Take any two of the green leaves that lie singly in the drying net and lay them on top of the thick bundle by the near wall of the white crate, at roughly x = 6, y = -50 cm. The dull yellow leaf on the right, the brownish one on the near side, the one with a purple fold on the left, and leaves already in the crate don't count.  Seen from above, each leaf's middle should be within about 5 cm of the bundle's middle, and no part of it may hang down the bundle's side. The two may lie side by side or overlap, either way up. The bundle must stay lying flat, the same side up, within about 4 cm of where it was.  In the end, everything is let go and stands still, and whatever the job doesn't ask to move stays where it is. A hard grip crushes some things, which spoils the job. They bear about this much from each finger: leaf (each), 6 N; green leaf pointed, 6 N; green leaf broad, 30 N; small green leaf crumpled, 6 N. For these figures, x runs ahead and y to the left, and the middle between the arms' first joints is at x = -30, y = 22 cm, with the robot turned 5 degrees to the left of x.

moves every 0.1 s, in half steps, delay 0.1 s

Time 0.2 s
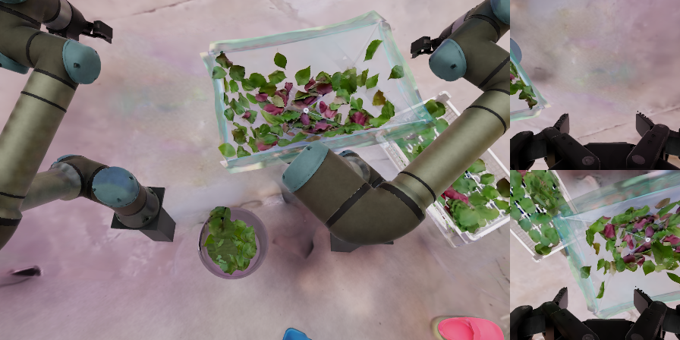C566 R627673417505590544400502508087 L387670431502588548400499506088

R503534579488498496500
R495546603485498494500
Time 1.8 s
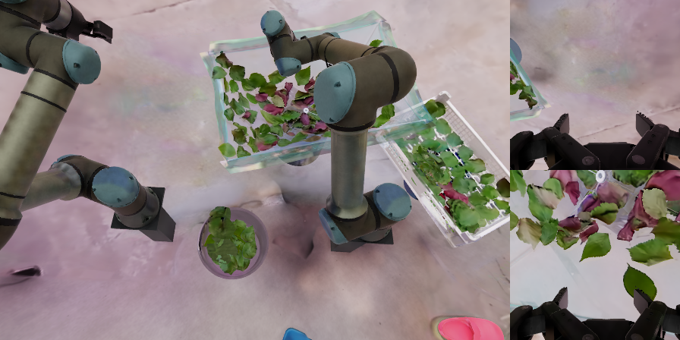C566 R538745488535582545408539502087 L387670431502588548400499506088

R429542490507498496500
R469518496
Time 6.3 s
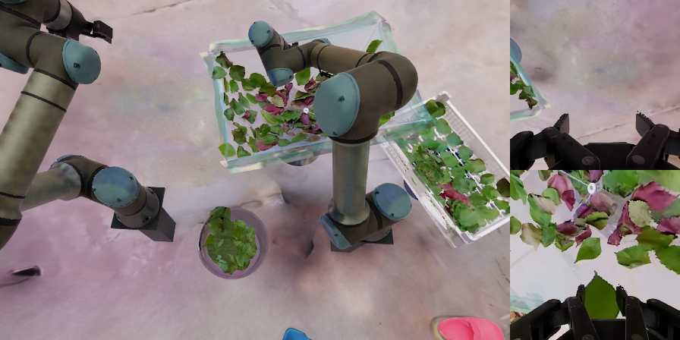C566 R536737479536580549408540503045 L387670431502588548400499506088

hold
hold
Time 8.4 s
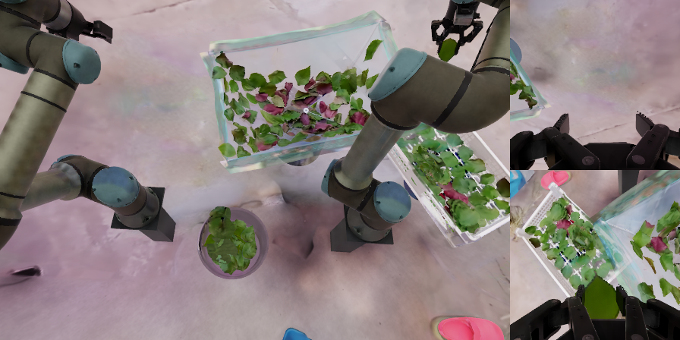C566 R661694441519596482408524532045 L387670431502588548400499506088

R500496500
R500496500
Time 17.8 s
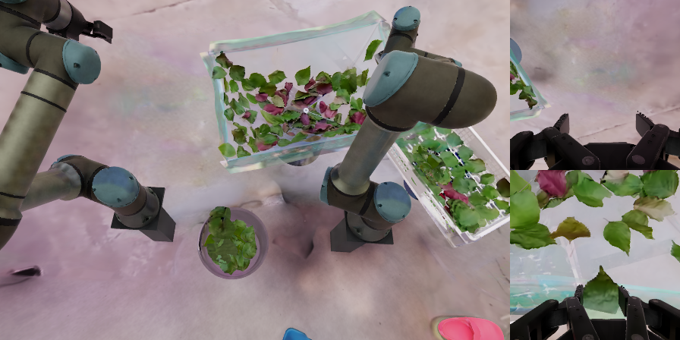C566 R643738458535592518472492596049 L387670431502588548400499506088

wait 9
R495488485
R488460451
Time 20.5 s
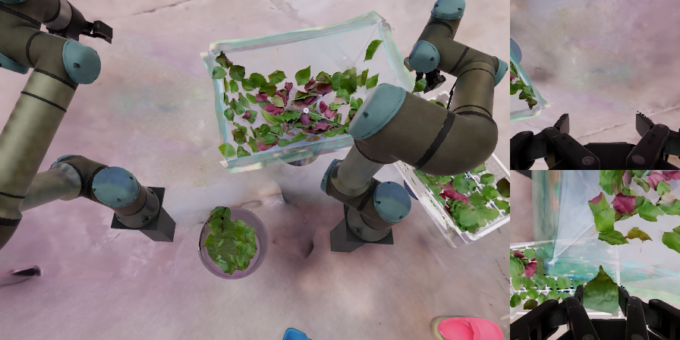C566 R654717423523597495467513594049 L387670431502588548400499506088

R561464437474492524500
R538476457484496516500
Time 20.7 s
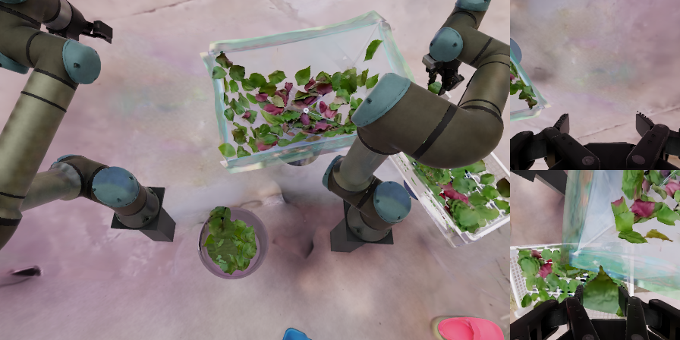C566 R660713417515598487463518591049 L387670431502588548400499506088

R517488482494498506500
R505496496
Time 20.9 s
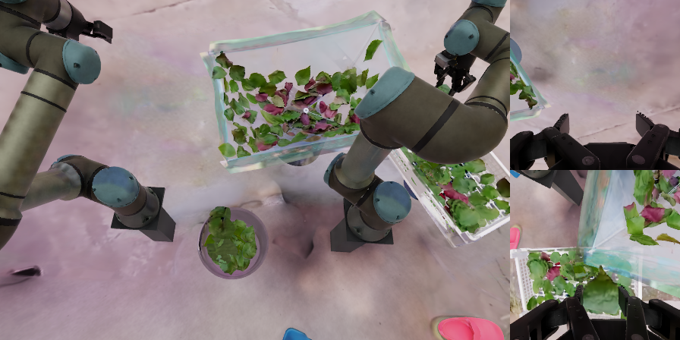C566 R662712414512598484462520590049 L387670431502588548400499506088

hold
hold
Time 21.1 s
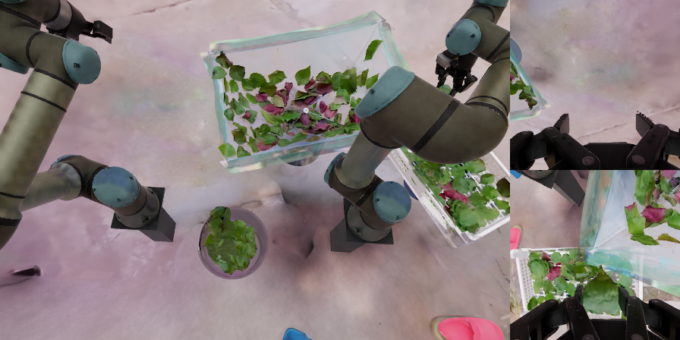C566 R662712414512598484462520590049 L387670431502588548400499506088

hold
R515520499497500503500
R549576494494498513500
R594654479492494526500
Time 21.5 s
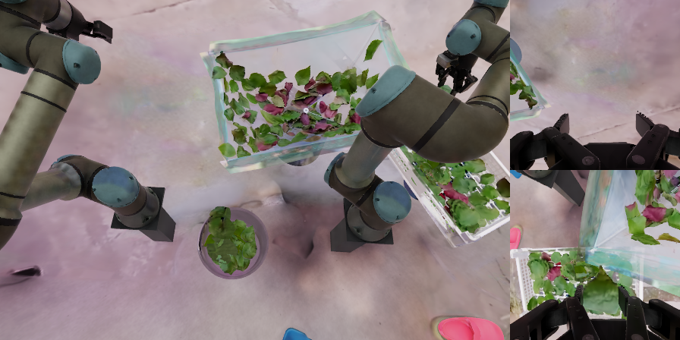C566 R665716414510598482461520590049 L387670431502588548400499506088

R622724450494492538500
R623764420498494545500
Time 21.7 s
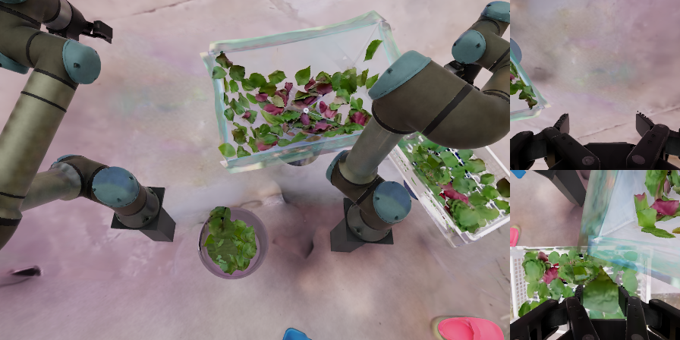C566 R677735411499598480457518588049 L387670431502588548400499506088

R600770395503496547500
R565750385508496544500
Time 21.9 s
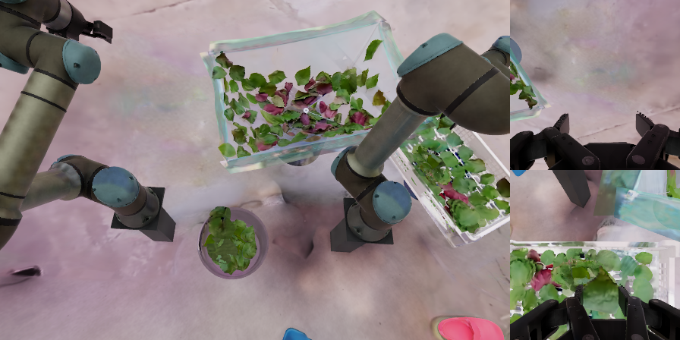C566 R687761402485597481453510588049 L387670431502588548400499506088

R533702398510496535500
R510628431508498523500
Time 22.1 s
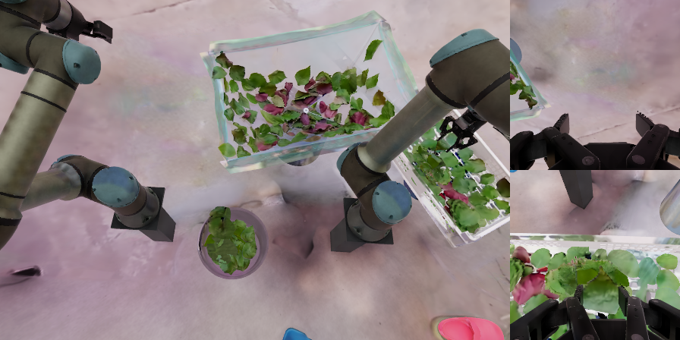C566 R691781391473595484451501587049 L387670431502588548400499506088

R502556470504500511500
R499514492
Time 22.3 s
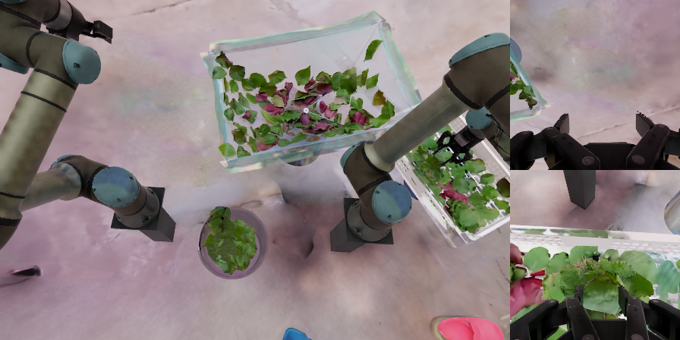C566 R691788388469594485451498587049 L387670431502588548400499506088

hold
hold
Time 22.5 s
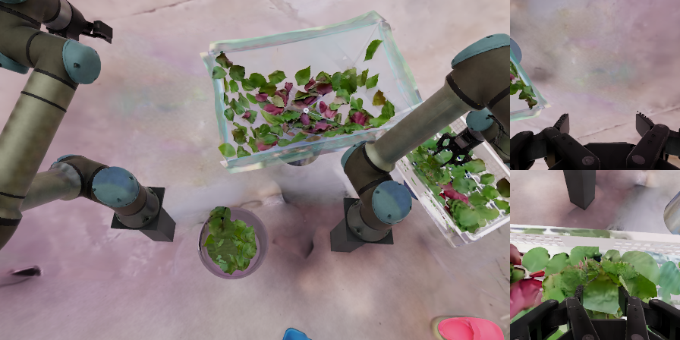C566 R691788388469594485451497587049 L387670431502588548400499506088

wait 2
R500500500500500500539
R500500500500500500539
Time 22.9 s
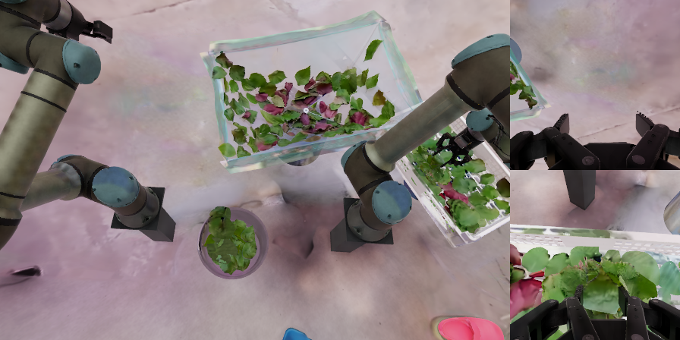C566 R691788388469594485451497587050 L387670431502588548400499506088

R500500500500500500538
R500500500500500500525
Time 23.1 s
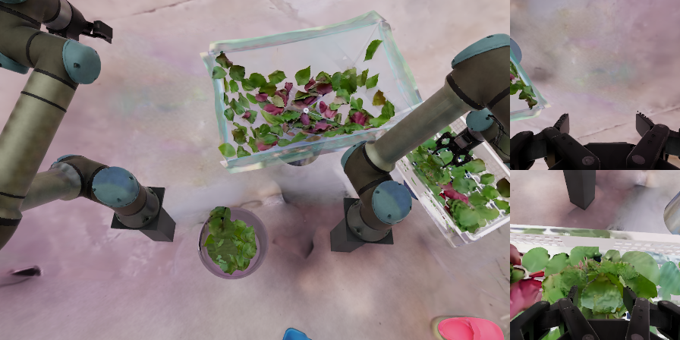C566 R691788388469594485451497587076 L387670431502588548400499506088

R500500500500500500512
hold
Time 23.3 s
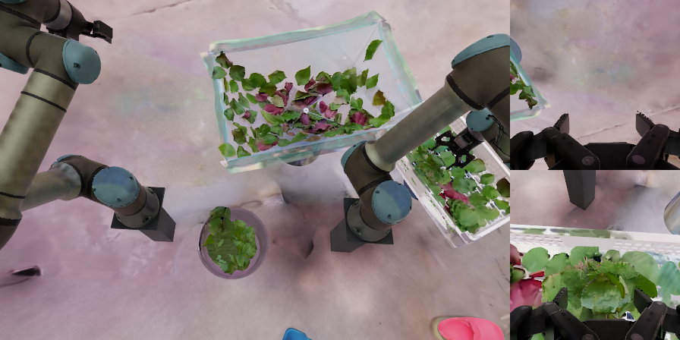C566 R691788388469594485451497587088 L387670431502588548400499506088

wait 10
R530446521503500491500
R578338556509500476500
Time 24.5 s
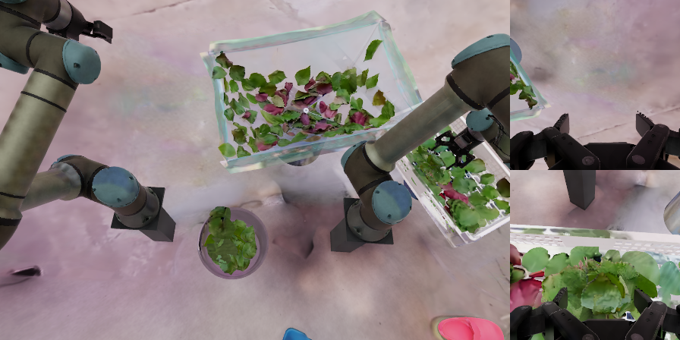C566 R692787388469594486452498587088 L387670431502588548400499506088

R591288569511500469500
R553358543508500480500
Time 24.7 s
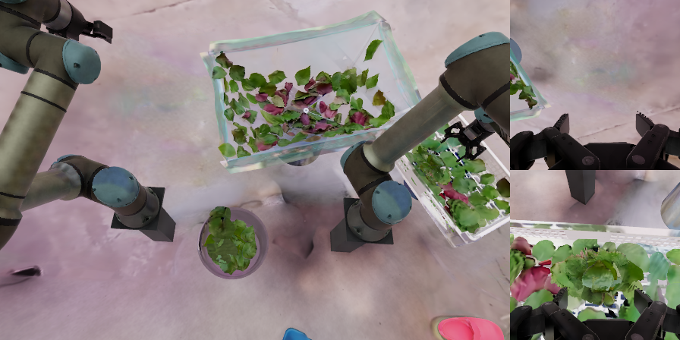C566 R702766395480597489451500587088 L387670431502588548400499506088

R511458513502500493500
hold
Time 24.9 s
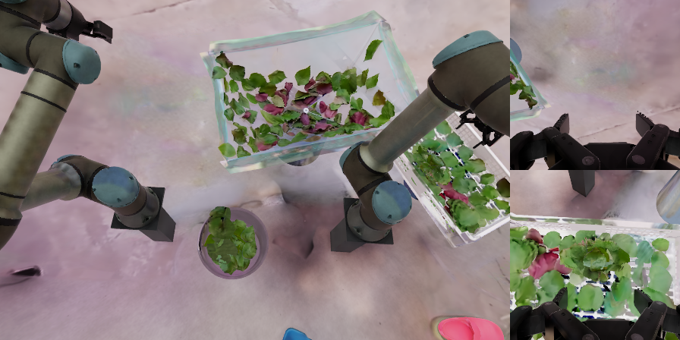C566 R704760397482598490451500587088 L387670431502588548400499506088

hold
hold
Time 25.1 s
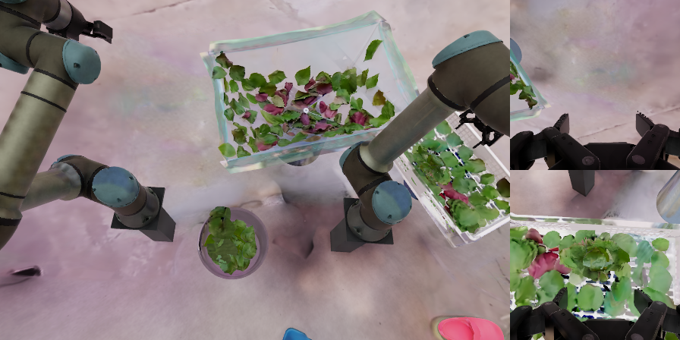C566 R704760397483598490451500587088 L387670431502588548400499506088

hold
hold
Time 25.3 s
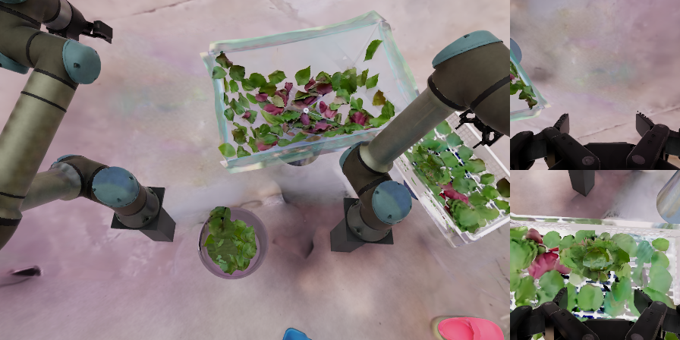C566 R703760397483598490451500587088 L387670431502588548400499506088

hold
hold
